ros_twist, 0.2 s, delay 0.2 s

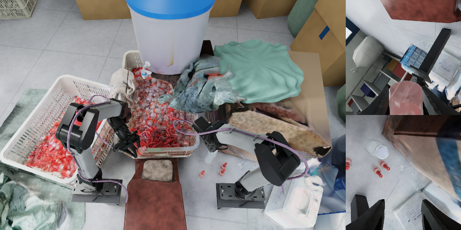R 224 -232 415, 30 -35 -88, 46 -76 46, 36. L 136 150 458, -63 -55 -55, 77 -34 -54, 29. Camera -164 -1 1324, 50 0 -86, 3 -100 2

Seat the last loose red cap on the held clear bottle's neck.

right_twist: {linear: {x: 0.019, y: 0.091, z: 0.060}, angular: {x: -0.18, y: 0.14, z: 0.42}}
right_gripper: {position: 0.029}
left_twist: {linear: {x: -0.035, y: -0.001, z: 0.039}, angular: {x: -0.01, y: 0.27, z: 0.39}}
left_gripper: {position: 0.000}
